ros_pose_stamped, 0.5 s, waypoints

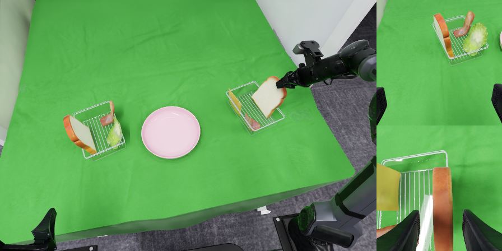R 430 -395 136, 42 36 -83, 23 -93 -29, 39. L 112 309 250, 85 2 -53, -1 -100 -6, 100. Camera 11 1 692, 49 -8 -87, -17 -99 0
right_pose: {position: {x: 0.4297, y: -0.3951, z: 0.1359}, orientation: {x: -0.954, y: -0.080, z: -0.234, w: 0.171}}
right_gripper: {position: 0.0389}
left_pose: {position: {x: 0.1123, y: 0.3091, z: 0.2504}, orientation: {x: -0.875, y: 0.018, z: -0.483, w: 0.024}}
left_gripper: {position: 0.0998}

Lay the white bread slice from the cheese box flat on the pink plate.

right_pose: {position: {x: 0.4380, y: -0.3861, z: 0.1144}, orientation: {x: -0.955, y: -0.080, z: -0.233, w: 0.166}}
right_gripper: {position: 0.0322}
